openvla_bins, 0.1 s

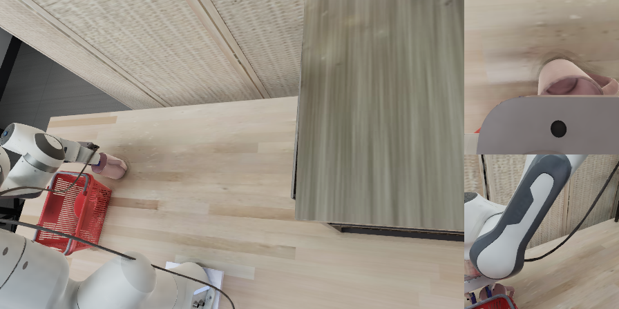R -509 29 1117, 41 30 87, 90 5 -44, 32. Camera 869, -40 -30 -87

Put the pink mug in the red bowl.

129 129 129 128 128 128 0
